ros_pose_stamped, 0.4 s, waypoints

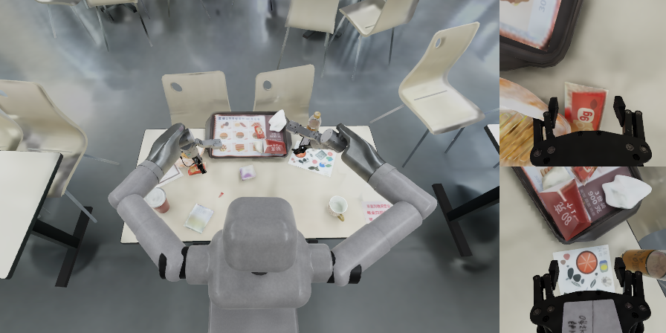R 548 -183 178, 48 35 -81, 84 -43 32, 69. L 503 261 32, 7 -16 -98, -92 -39 0, 69. Camera -111 24 1198, 46 1 -89, 2 -100 1
right_pose: {position: {x: 0.5484, y: -0.1830, z: 0.1777}, orientation: {x: -0.787, y: -0.533, z: -0.312, w: 0.008}}
right_gripper: {position: 0.0692}
left_pose: {position: {x: 0.5029, y: 0.2613, z: 0.0319}, orientation: {x: 0.831, y: -0.549, z: 0.074, w: 0.047}}
left_gripper: {position: 0.0687}

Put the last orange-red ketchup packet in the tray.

right_pose: {position: {x: 0.5483, y: -0.1830, z: 0.1775}, orientation: {x: -0.786, y: -0.533, z: -0.312, w: 0.008}}
right_gripper: {position: 0.0693}
left_pose: {position: {x: 0.5033, y: 0.2594, z: 0.0096}, orientation: {x: 0.817, y: -0.571, z: 0.069, w: 0.052}}
left_gripper: {position: 0.0698}
